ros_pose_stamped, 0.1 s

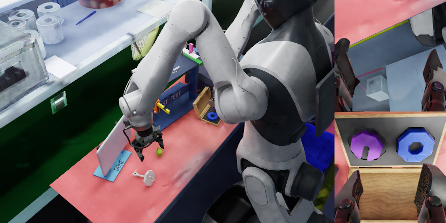R 302 -124 84, 0 0 -100, -22 98 0, 63. L 240 391 216, -12 -8 -99, -33 -94 12, 80. Camera -311 890 1140, 49 -52 -69, -73 -69 0
right_pose: {position: {x: 0.3020, y: -0.1244, z: 0.0837}, orientation: {x: 0.111, y: -0.994, z: -0.002, w: 0.002}}
right_gripper: {position: 0.0635}
left_pose: {position: {x: 0.2400, y: 0.3906, z: 0.2155}, orientation: {x: 0.982, y: -0.171, z: -0.054, w: 0.052}}
left_gripper: {position: 0.0798}

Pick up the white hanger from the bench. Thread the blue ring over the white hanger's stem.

right_pose: {position: {x: 0.3021, y: -0.1245, z: 0.0837}, orientation: {x: 0.111, y: -0.994, z: -0.002, w: 0.002}}
right_gripper: {position: 0.0640}
left_pose: {position: {x: 0.2422, y: 0.3892, z: 0.2030}, orientation: {x: 0.986, y: -0.146, z: -0.057, w: 0.055}}
left_gripper: {position: 0.0802}
